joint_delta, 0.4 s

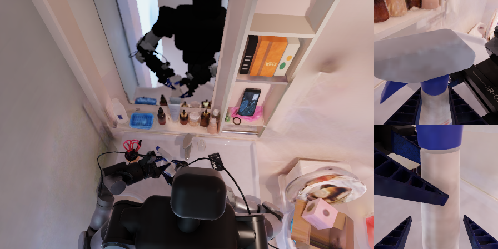R joints -27 -35 58 -128 2 33 -56, 320 127 132, 52 83 -20, 85 -53 0, 75. L joints 8 32 18 -145 81 66 121, 323 119 199, 56 -76 -34, -81 -59 -1, 37. Camera -112 0 1238, 53 3 -85, 8 -100 1

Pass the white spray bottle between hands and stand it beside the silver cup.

R590379474392514467507499 L500500500500500501500478
